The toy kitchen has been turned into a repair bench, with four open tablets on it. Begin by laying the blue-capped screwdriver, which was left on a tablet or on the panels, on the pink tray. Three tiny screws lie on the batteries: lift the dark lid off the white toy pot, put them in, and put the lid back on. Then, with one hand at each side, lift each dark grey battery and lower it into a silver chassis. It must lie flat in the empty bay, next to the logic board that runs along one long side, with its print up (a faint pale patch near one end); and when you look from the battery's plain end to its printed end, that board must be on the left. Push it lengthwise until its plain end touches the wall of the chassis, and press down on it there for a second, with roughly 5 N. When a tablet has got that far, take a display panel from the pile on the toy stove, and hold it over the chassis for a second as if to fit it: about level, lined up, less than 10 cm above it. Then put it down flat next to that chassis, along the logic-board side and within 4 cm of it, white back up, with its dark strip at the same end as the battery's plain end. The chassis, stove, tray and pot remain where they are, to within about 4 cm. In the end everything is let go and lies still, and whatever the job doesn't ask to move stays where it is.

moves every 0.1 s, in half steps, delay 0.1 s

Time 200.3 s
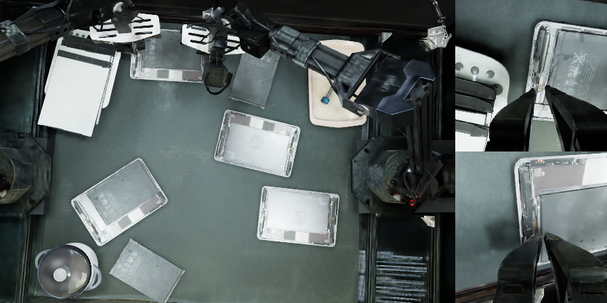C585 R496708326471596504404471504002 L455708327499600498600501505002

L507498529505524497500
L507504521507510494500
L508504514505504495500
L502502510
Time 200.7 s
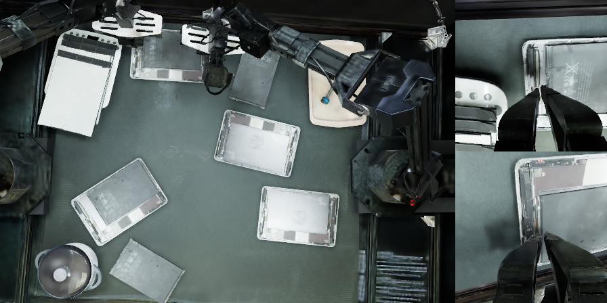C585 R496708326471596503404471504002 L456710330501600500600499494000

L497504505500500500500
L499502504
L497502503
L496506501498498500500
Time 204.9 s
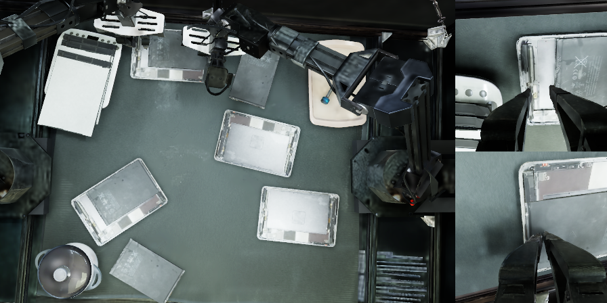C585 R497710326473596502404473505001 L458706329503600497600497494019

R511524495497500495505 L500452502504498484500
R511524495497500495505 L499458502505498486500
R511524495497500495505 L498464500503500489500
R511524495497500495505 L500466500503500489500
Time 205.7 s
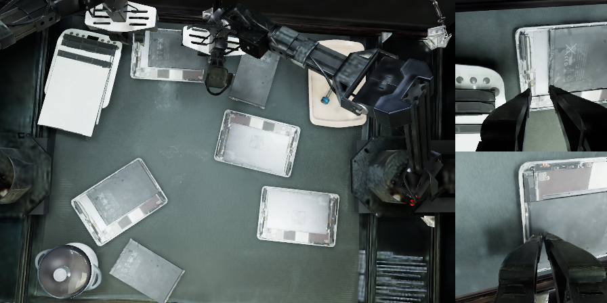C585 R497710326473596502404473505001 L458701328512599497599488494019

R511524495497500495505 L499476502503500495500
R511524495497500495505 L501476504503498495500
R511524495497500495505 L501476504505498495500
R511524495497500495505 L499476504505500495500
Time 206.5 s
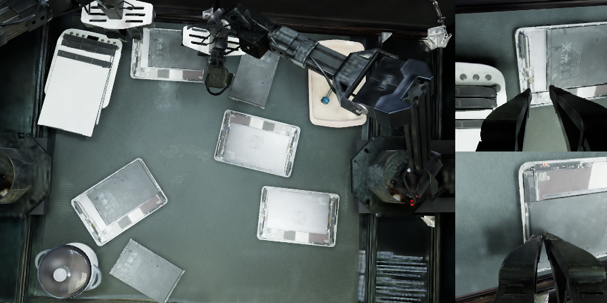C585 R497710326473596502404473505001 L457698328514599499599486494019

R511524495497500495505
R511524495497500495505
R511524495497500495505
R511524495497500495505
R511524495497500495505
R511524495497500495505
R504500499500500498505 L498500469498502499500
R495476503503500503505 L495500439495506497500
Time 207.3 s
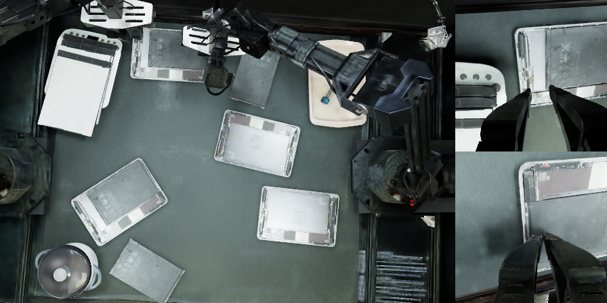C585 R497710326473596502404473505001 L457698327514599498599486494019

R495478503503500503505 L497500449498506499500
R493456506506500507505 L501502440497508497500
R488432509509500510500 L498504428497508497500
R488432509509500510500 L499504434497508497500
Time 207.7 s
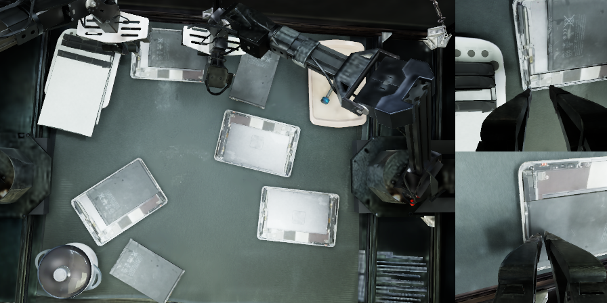C585 R497706327471595504405470504002 L456697316517599496598483490019

R486438487506502509500 L498504430495508497500
R485440465504504509505 L496508422495508497500
R484448461504504509500 L497506433495506497500
R480464437503502505505 L499506438496508499500
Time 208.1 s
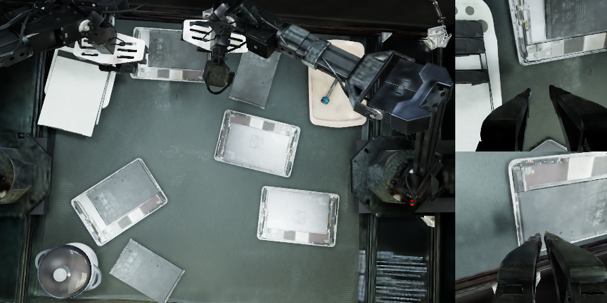C585 R496699324468594506406467507003 L455697305518598494597481487019

R482478422500504502500 L497506439496506499500
R480482408499504502500 L495508433496508499500
R483482432 L498508451496506499500
R484484436499502504500 L496508452496506499500
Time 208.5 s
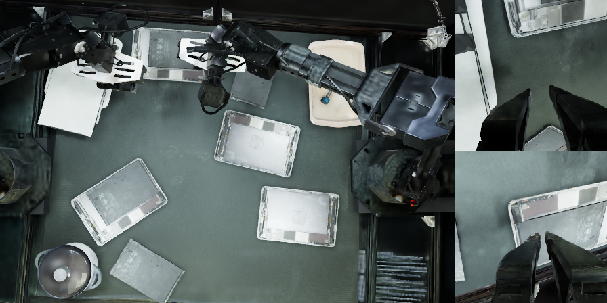C585 R494699311468595506406467510004 L454697296520598491596479484019

R486484429499506502500 L494508444496506499500
R484484415499506502500 L495508433495508497500
R482482430 L497510449496506499500
R484486430499500502505 L496510452496506499500
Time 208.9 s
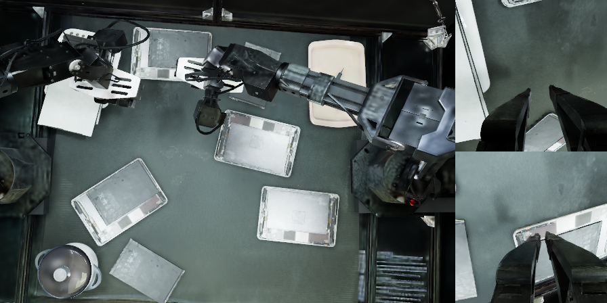C585 R493699300468595506406468514004 L454696287521597489595477481019

R487486427497504503505 L494510444496506499500
R484486415497506503500 L495510433494506500500
R484488430 L495510450494504501500
R486488431499502502500 L495510450494504501500
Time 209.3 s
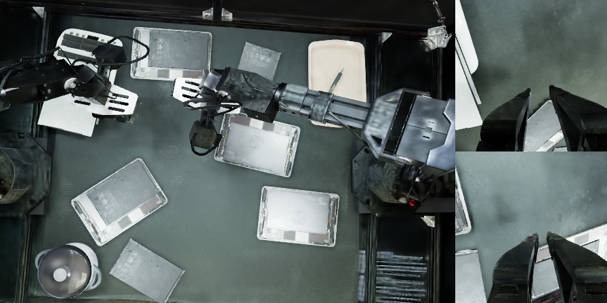C585 R492699288469595505407468518008 L453696278523596487594475478019

R487486427499504502500 L492512444494504501500
R486486415499506502500 L493512434496506499500
R486488429 L495512450496506501500
R486488429499500504505 L493510450496506501500
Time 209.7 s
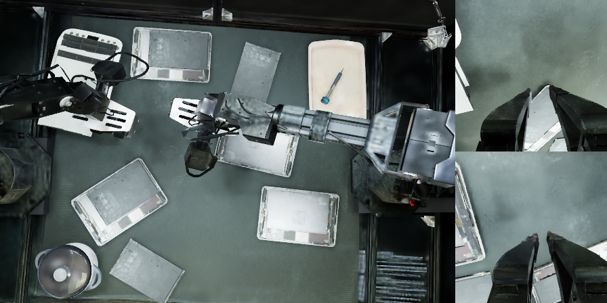C585 R491699277469595504408469523008 L452696270524596485593473475019

R487488427497504503505 L492510444494504501500
R486488415497506503500 L493512434494506501500
R488486429 L493512450494504501500
R488488429499500502500 L491512451494504501500
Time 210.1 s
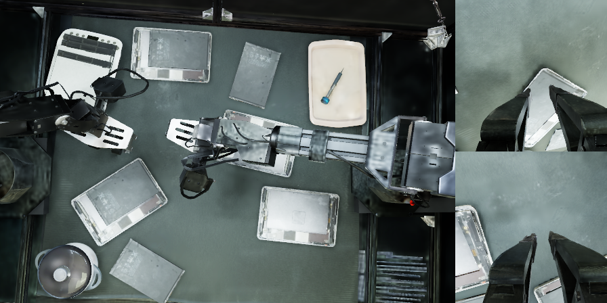C585 R489699265469595504409470527012 L452696260525595482591471472019

R489488426497504503500 L490512445494504501500
R488488412497504503500 L491512434494506501500
R490488428 L493514450497506503500
R488488429499500502500 L492514453497504503500
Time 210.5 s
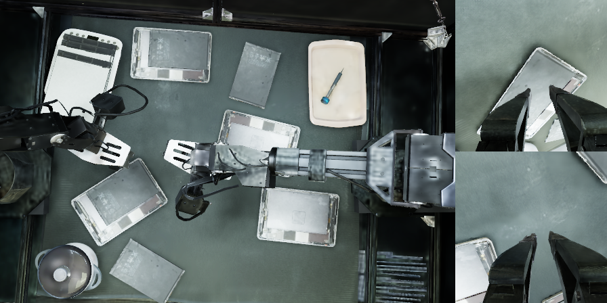C585 R489699254470595503409470530012 L451696252526594479590469470019

R487488425497504503500 L490514445495504503500
R484488413497506503500 L489512433494506501500
R482488428 L489512451497506503500
R484492430497502503506 L490512453497506503500
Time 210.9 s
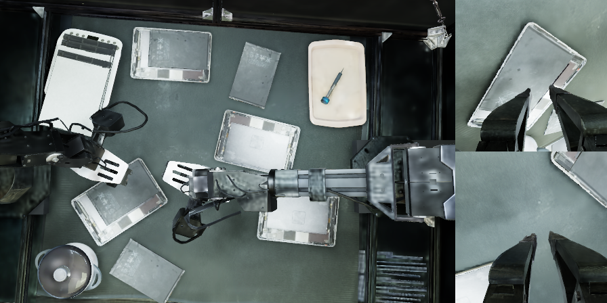C585 R488698242470595502411471535013 L450696242527593477588466467019

R482496424497504503506 L488514447495504503500
R481496412497506503500 L489514435495506503500
R483496426 L490514453497504503500
R485496425497500503500 L490512453497506503500
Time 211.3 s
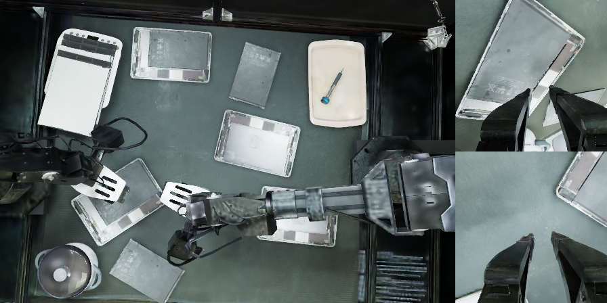C585 R487698231470595502412472539017 L449696234527593474587465465019

R482496424496504501500 L488514447497504503500
R481496412496506501500 L487514435497508503500
R485496425 L490514453499506502500
R487496425497500503505 L489514455499506502500
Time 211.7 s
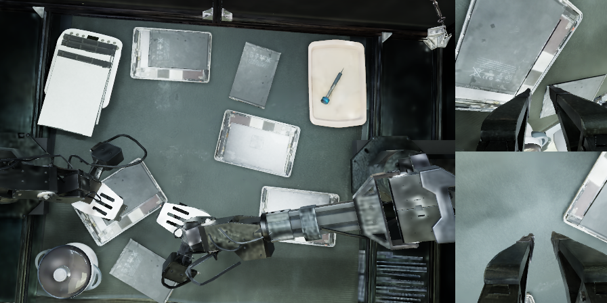C585 R486698219471596501414473543018 L448696224528592471585462463019

R484496422497504503505 L489514449497504503500
R483496409495504503500 L488514437497506503500
R488494422 L490514453499504504500
R489494424497502503500 L489518455499506504500
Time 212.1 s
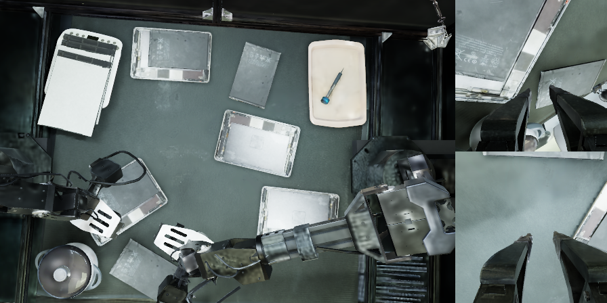C585 R485699209470596499415474546021 L447696216529590468583460462019

R486494421497506503500 L489518451499506504500
R483494409497506503500 L488518439499508504500
R489492424 L492516454499506504500
R489492424497500503505 L497516457500504502500
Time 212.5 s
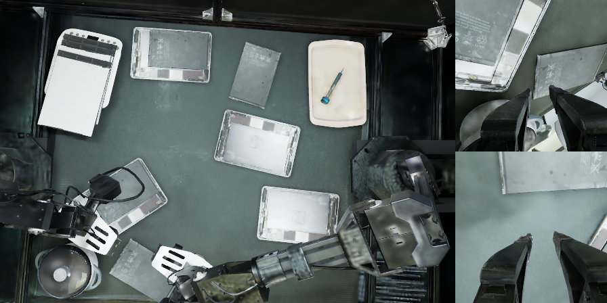C585 R483699196471596499417475550022 L445697207527590466582460459019

R485492419495504503505 L503518454498502500500
R485492409495506503500 L501520442498506500500
R491492424 L502518458
R487504435 L505528472
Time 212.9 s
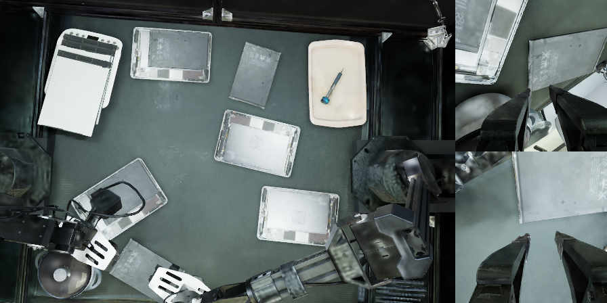C585 R482699186471596499419476554026 L445698200528589464580458458019

R480510447497500503500 L511536481
R479514452497502503500 L511538481
R482508453497502505500 L508532483
R486508462497500505500 L505530488
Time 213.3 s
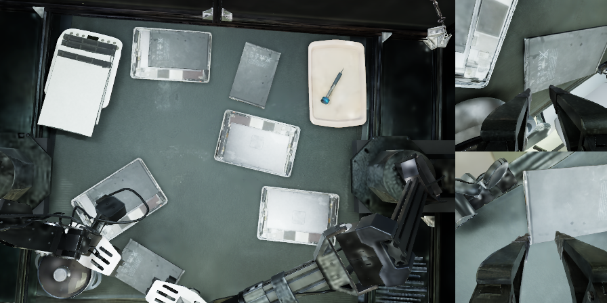C585 R479703181472596499420477555026 L447702198528589464581458459019

R491508471 L504528493
R492508477 L503528495
R491504480497498505500 L501526496
R491502480497498505500 L499526496
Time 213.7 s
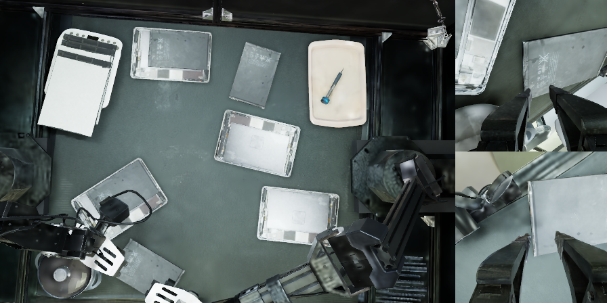C585 R479707179472596499420477555026 L448704197528589464581458459019

R491500480497498505500 L499526496
R491502480497498505500 L497528497
R491498482497498505500 L497524497
R493492481497498505500 L495522497
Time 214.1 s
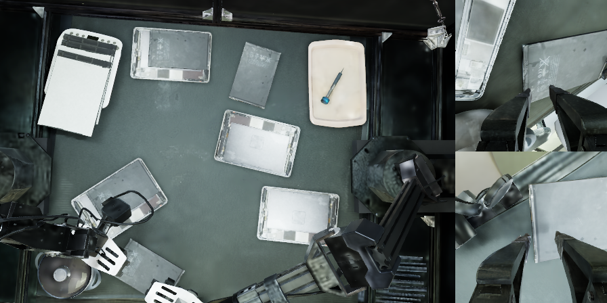C585 R478709179472596498420477555026 L449706197529589464581457459019

R493490481 L493518498
R493488481 L494516500
R494488483 L494518500
R494488483 L494518500
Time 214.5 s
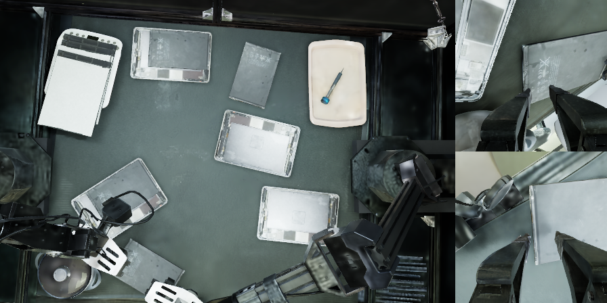C585 R478709179471596498420477555026 L448706196528589464581458459019

R498490484 L496512499
R499494488 L498506499
R500496492
hold
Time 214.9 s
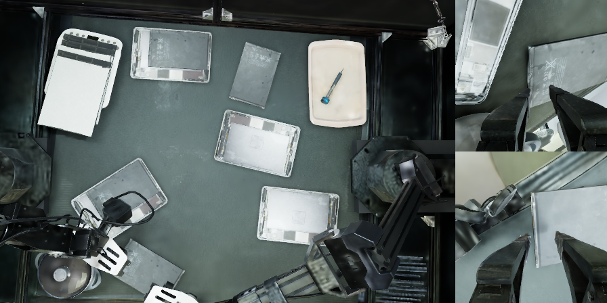C585 R477708177470595497420476555026 L448708196527590465581460458019

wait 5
R500504502 L500504500
R502508501 L496508501500502502500
R503512503501500498500 L494512501501502504500
R506518507 L493514504
